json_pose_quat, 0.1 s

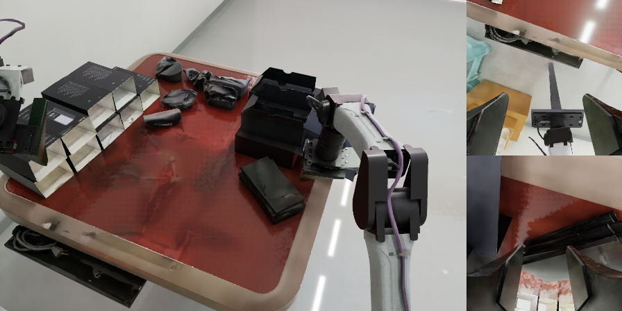R 494 -208 75, 15 3 -99, -98 12 -15, 50. L 274 356 311, 47 0 -88, -1 -100 0, 87. Camera -153 -63 772, 70 5 -71, 7 -100 0
{"right": {"position": [0.494, -0.208, 0.075], "rotation": [0.066, -0.663, 0.745, -0.042], "gripper": 0.050}, "left": {"position": [0.274, 0.356, 0.311], "rotation": [0.001, -0.970, 0.004, -0.242], "gripper": 0.087}}

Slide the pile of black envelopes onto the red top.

{"right": {"position": [0.490, -0.208, 0.075], "rotation": [0.062, -0.664, 0.744, -0.035], "gripper": 0.049}}
